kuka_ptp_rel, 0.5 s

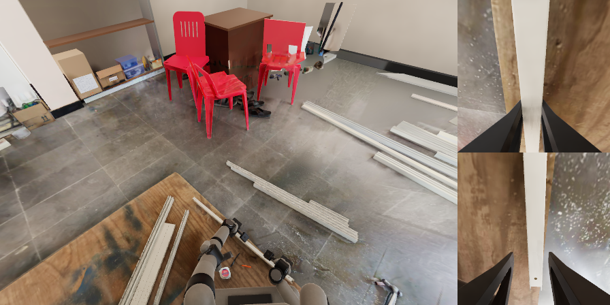R joints 28 29 -24 -132 -95 72 -92, 287 -185 62, 5 -6 -100, 74 -67 8, 38. L joints -38 -4 -48 -29 -67 -11 -46, 528 72 38, 18 1 -98, -74 66 -12, 18. Camera -48 72 1340, 70 1 -71, -1 -100 -3

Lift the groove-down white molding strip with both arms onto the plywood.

R: PTP_REL {A1 -7.15, A2 -6.67, A3 -5.10, A4 9.07, A5 -4.34, A6 1.82, A7 -4.94}
R: GRIP(48.1)
L: PTP_REL {A1 -3.67, A2 11.04, A3 -27.70, A4 -10.78, A5 27.56, A6 9.29, A7 25.16}
L: GRIP(0.2)
